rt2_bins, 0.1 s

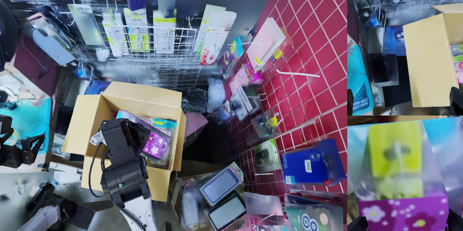R 335 18 366, 55 26 -79, 83 -18 52, 67. L 215 287 431, 75 11 -65, 15 -99 0, 91. Camera 205 -137 963, 37 9 -92, 34 -94 4

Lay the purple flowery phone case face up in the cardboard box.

0 130 131 120 125 133 133 100 128 128 128 128 128 128 19
